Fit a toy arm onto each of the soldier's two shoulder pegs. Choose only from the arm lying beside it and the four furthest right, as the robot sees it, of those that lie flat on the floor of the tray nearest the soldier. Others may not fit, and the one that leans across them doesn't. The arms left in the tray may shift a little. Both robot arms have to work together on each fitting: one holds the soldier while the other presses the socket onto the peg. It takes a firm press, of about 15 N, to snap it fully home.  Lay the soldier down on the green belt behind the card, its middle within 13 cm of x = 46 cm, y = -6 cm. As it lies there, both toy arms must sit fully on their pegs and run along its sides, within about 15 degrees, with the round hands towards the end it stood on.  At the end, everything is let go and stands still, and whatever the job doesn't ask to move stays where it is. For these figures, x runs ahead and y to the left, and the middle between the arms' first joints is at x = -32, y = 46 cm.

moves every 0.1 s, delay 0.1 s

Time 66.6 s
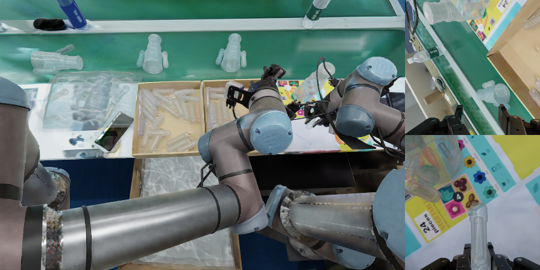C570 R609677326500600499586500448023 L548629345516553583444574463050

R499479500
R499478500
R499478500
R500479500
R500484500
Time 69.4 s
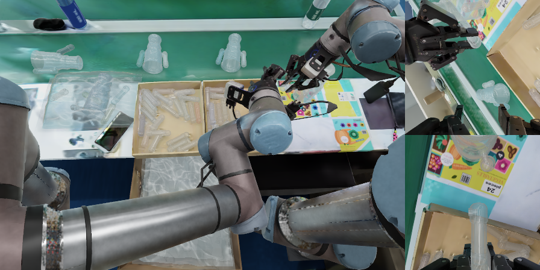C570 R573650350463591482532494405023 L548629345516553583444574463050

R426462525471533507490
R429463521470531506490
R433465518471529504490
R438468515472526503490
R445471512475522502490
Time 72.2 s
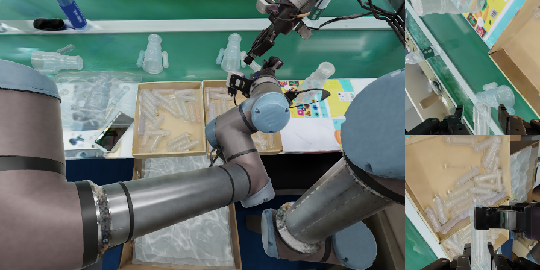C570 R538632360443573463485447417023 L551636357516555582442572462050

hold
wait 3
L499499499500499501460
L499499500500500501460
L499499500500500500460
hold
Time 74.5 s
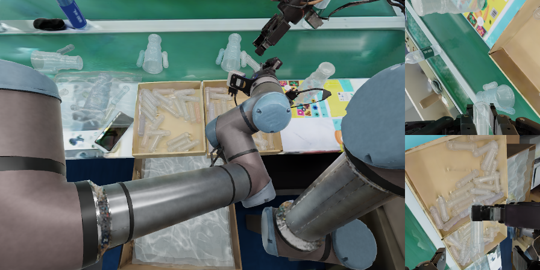C570 R543624363443574463485447416087 L551636357515555582442572462024

R504496503
R502499502
hold
hold
hold
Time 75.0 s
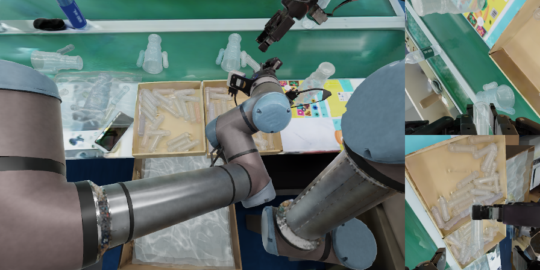C570 R544623364443574463486447416087 L551636356515555582442572462024

hold
hold
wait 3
R505501501501502500500
R521506506504505501500
R546512511509511502500
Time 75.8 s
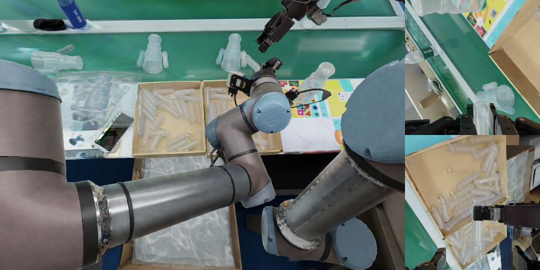C570 R545624364443574464485447416087 L551636356515555582442572462024

R575519516515517502500
R602526516520522502500
R623531511525527500500
R601525507520522500500
R609527498522524498500
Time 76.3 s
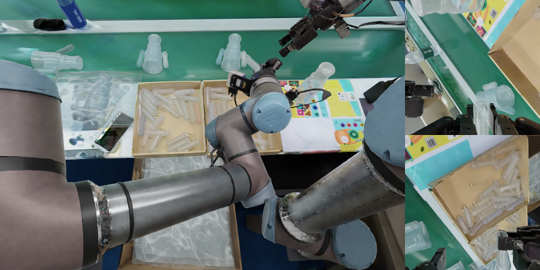C570 R571631369437577490468462413087 L551636356515556582442572462024

R613529488523525496500
R620531479525527494500
R595525480520522495500
R590524474520522493500
R580522470518520493500
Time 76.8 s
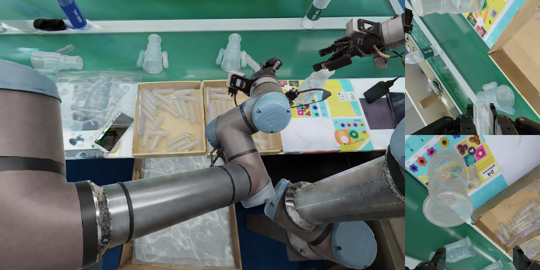C570 R603640365441578523446483418087 L551636356515555582442572462023

R571520470517518492500
R556515474513515493500
R538510481509510495500
R523505488505506497500
R512502494503503498500
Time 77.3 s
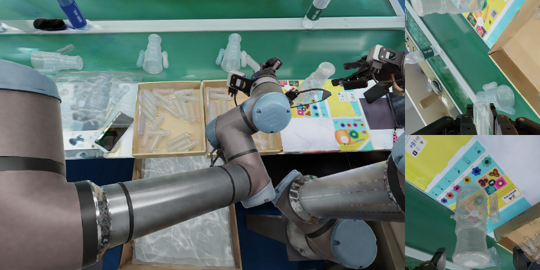C570 R620645357452577542433498426087 L551636356515555582442572462023

R506500497
R503500499
R502499500
hold
hold
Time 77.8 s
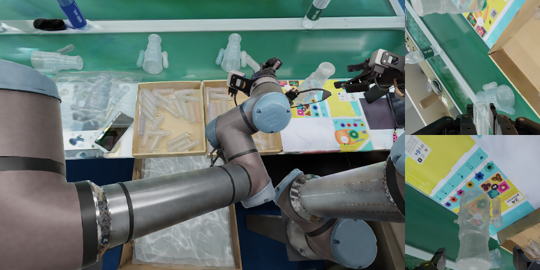C570 R621645356453577544432500427087 L551636356515555582442572462023

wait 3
R498504503
R493516511
R485531520
R476545527
R470550529
R472545525
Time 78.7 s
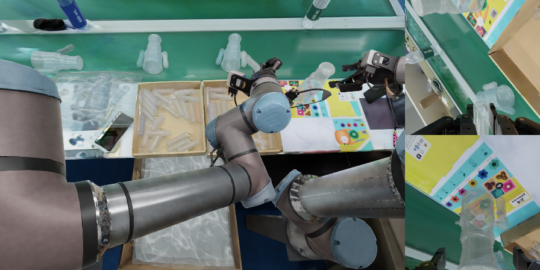C570 R618652361453577544432501427087 L551636356515555582442572462023

R478533517
R485521510
R491512505
R495507502
R497504501
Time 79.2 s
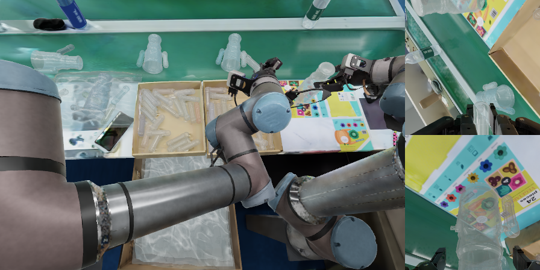C570 R613660366453577544432501427087 L551636356515555582442572462023

R498502500
hold
hold
hold
hold
R500499500500501500460 L500500500498505495490
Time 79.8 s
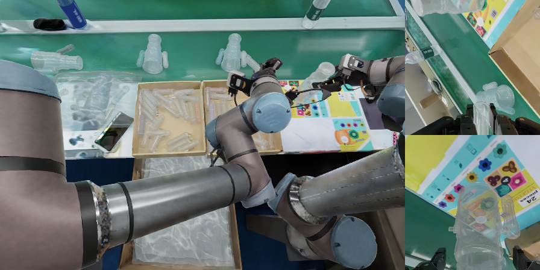C570 R613660366453577544432500427087 L551636356515555582442572462023

R501499500500501500460 L501500499497510490490
R501499500500501500460 L501500499495514485490
L501500499494517482490
R501499500500500500460 L501499499494519480490
R501499500500500500460 L501499499494520479490
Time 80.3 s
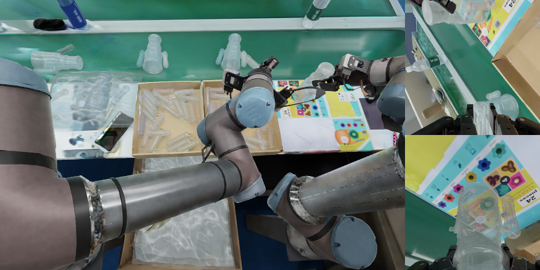C570 R613660366453577544432500427060 L552636356532556576447577465023

R501497500500500500460 L501499499495517481490
R500495500500500500460 L501499498496515484490
R500494500 L500499498496512487490
R500493500 L500500498497510490490
R500493501 L500501499497508492490
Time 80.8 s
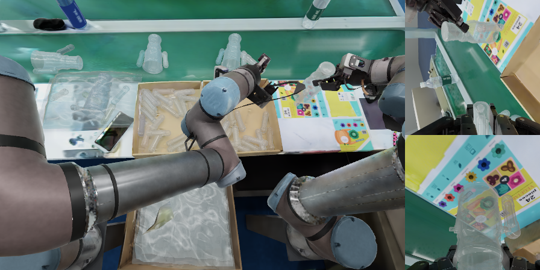C570 R613659366453577544431500427060 L552635356554552567456585469023

R500495501 L500502499498506494490
R500495501 L500503500498505495490
R500495500 L500503500498505495490
R500495500 L499503500498505496490
R500496500 L499503499498505496490
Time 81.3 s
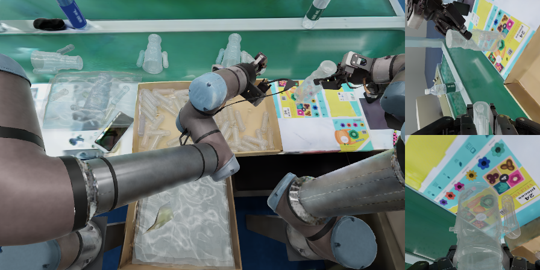C570 R613658366453577544431500427059 L552634356561549562460587470023

R500496500 L499503499498504496490
R500496500 L500504499499504496490
R500496501 L500504499499504496490
R500496501 L500504500499504496490
R500496501 L500503500498504496490
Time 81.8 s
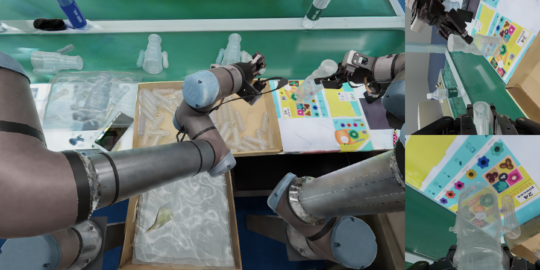C570 R613656366453577544431500427059 L552634356566547559463588471023

R500496500 L500503500498504497490
R499497500511482490490 L500503499497508493490
R499497500522464479490 L500503499496512488490
R500498500532447470490 L500503499497510489490
R500498500539436463490 L500503499497508492490
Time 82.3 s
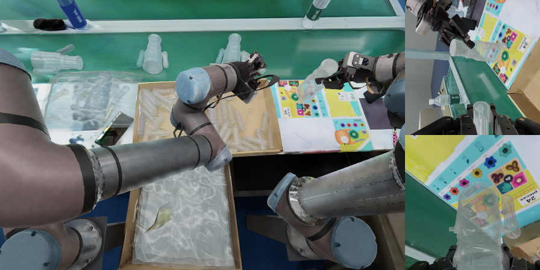C570 R613655366453577544446514417059 L552635356574543552467590471023

R500499501543430460490 L500502499498505495490
R500499501545427458490 L500502499499502498490
R500499501546424456490 L500502500
R500499500548422455490
R500500500549420454490
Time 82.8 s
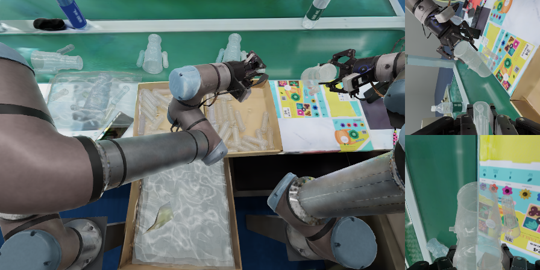C570 R613655366453577544519557420059 L552635355577541549470591471023

R499499500550417452490
R499499500552415451490
R499499500553412450490
R499500500544428459490
R500500500534444468490
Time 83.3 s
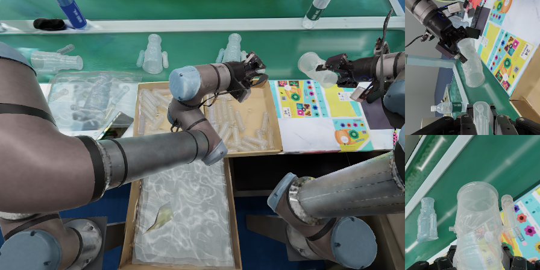C570 R613655366453577544579558482059 L552635355577541549470591471023

R500500500525459477490
R500500500516474485490
R476493498511484492490
R423478488513487498490
R372465472516485502490
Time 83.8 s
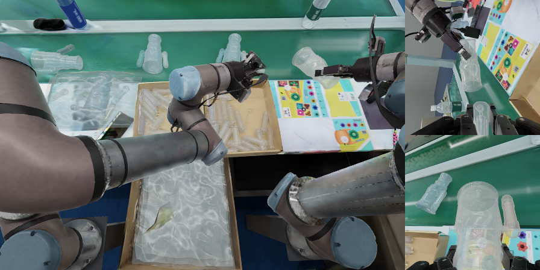C570 R610654365453576545588541523059 L552635356577541549470591471023

R383468473514488503490
R388471468512488504490
R424481475508492503490
R451488483505494502490
R472494490503497501490
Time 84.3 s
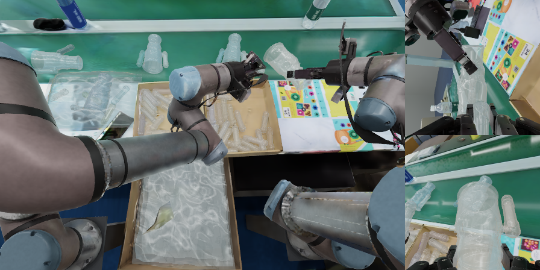C570 R579645358446569548584540538059 L552635356577541549470591471023

R486497495
R493499498
R496500499
R498500500
hold
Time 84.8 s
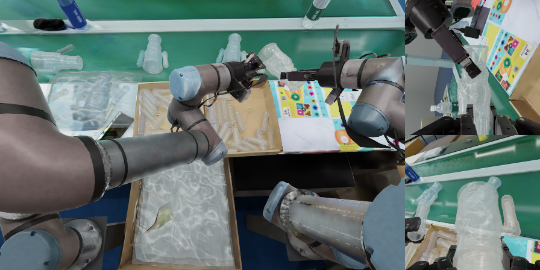C570 R575644357445568548583539540059 L552635355577541549470591471024

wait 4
L505501503499501501490
L509502505498503503490
L510503506497503503490
L512505508497503504490
L512506508496503504490
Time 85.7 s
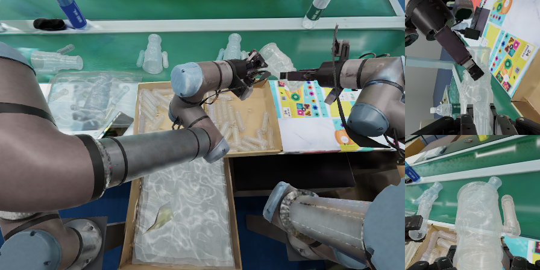C570 R575644357445568548583539540059 L554635356578543546468590471024

L513506508496503504490
L510506507497502504490
L510506506498502503490
L509507506
L507507504
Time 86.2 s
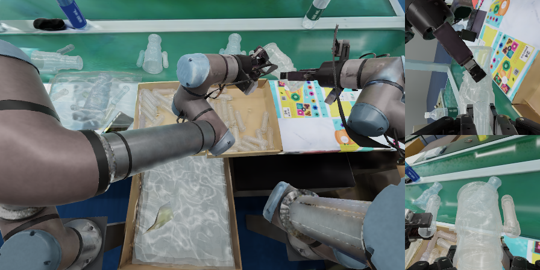C570 R575644357445568548583539540059 L558635358577547543464588469024

L507507504
L507507504
L507507504
L507507503
L507507503
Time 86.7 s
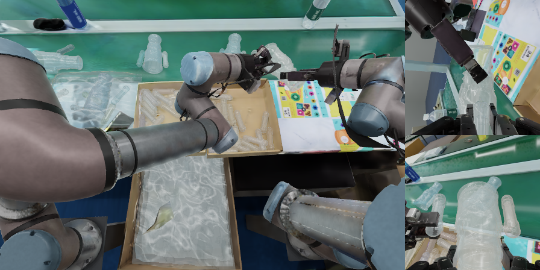C570 R575644357445568548583539540059 L560636360577547543464588469024

L506507503
L506506502
L506505502
L506504502
L505505502
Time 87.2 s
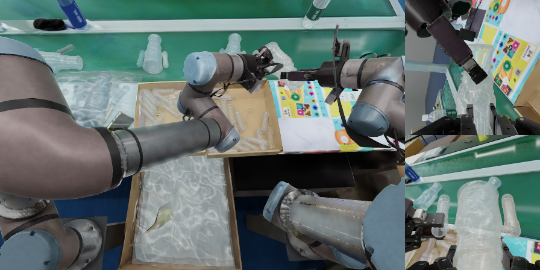C570 R576644357445568548583539540059 L561638360577547543464588469024

L505504502
L505504501
L505504501
L504504500
R498500499 L504505500
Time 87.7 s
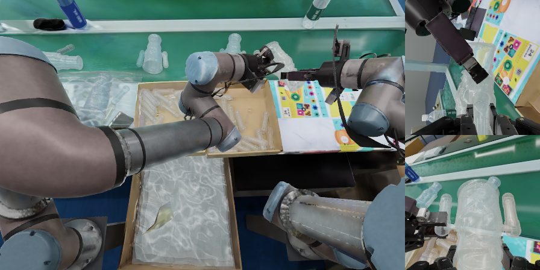C570 R576644357445568548583539540059 L562638361577547543464588469024

R498500499 L504505500
R498500499 L505505500
R497500499 L505505500
R497499499 L505506500
R497499500 L506506500
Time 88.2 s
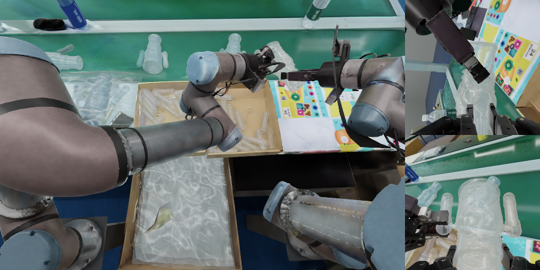C570 R576645357445568548583539539060 L563638362577547543464588469024

R497499500 L505506500
R497499500 L505506499
R497499500 L504505499
R497499500 L503505498
R497499500 L503505498
